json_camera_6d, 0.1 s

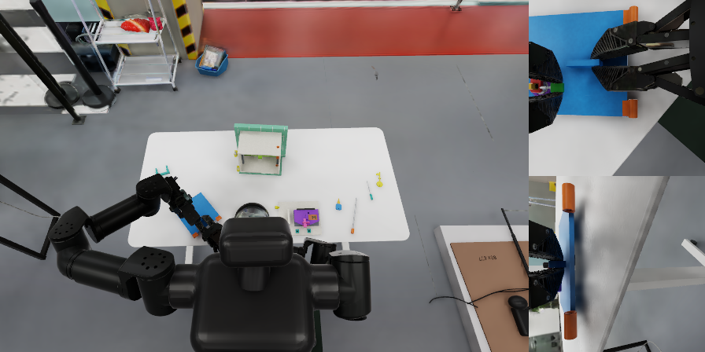R -272 184 1308, -55 -34 77, -77 56 -30, 8. L -327 159 1298, -1 44 90, -77 57 -29, 11. Camera 1256, -1 -49 -87
{"right": {"position": [-0.272, 0.184, 1.308], "rotation": [0.322, 0.759, 0.567, -0.774, 0.556, -0.305], "gripper": 0.008}, "left": {"position": [-0.327, 0.159, 1.298], "rotation": [0.639, 0.694, -0.331, -0.769, 0.569, -0.292], "gripper": 0.011}}

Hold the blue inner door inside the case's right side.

{"right": {"position": [-0.272, 0.184, 1.308], "rotation": [0.322, 0.758, 0.567, -0.774, 0.556, -0.303], "gripper": 0.000}, "left": {"position": [-0.327, 0.159, 1.298], "rotation": [0.638, 0.695, -0.331, -0.770, 0.568, -0.291], "gripper": 0.000}}
